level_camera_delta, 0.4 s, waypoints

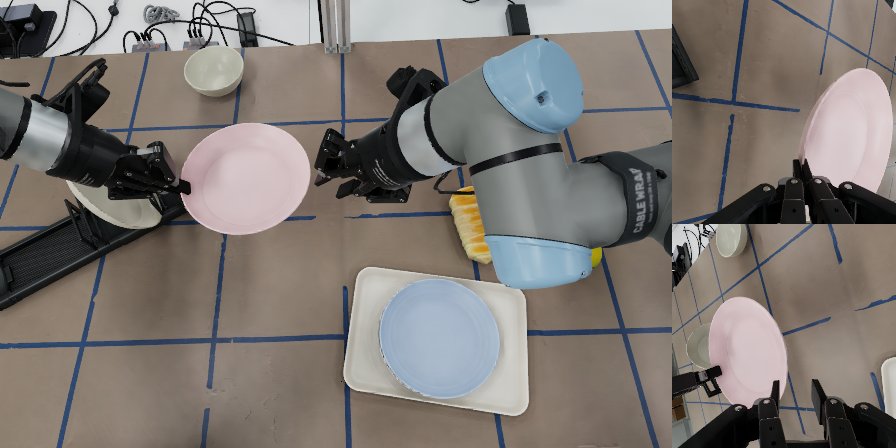R -27 516 301, -57 80 19, 76 60 -25, 34. L -259 561 326, 56 82 11, 80 -57 17, 4. Camera 785, -4 91 42, 100 4 0

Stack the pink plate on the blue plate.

R494499502499501500501 L513505501502501496496
